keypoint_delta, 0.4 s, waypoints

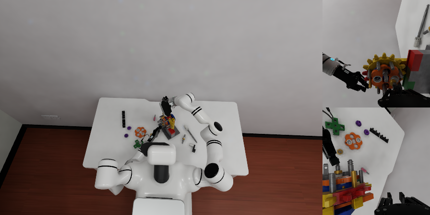R 0 1132 690, -39 82 43, -37 -56 74, 23. L -27 1228 549, 56 1 83, 3 100 -3, 7. Camera 1373, -1 87 50, 100 2 0

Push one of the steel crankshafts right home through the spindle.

R500500500500500500500500500 L503500502499493500500507500
